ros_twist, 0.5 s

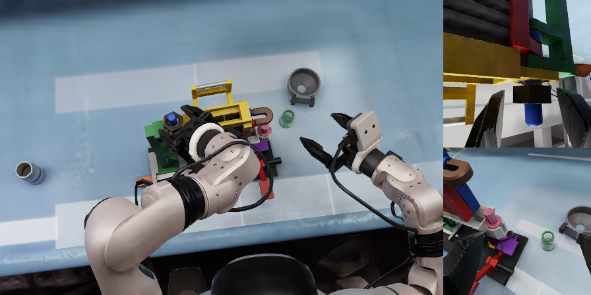R 322 -172 188, 73 56 -40, 52 -83 -20, 81. L 333 92 274, 61 53 -59, -65 76 0, 47. Camera 86 37 952, 28 -3 -96, -10 -100 0

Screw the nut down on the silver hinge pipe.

right_twist: {linear: {x: 0.000, y: 0.000, z: 0.000}, angular: {x: 0.00, y: 0.00, z: 0.00}}
right_gripper: {position: 0.081}
left_twist: {linear: {x: -0.001, y: 0.000, z: 0.001}, angular: {x: 0.00, y: 0.00, z: 0.01}}
left_gripper: {position: 0.043}
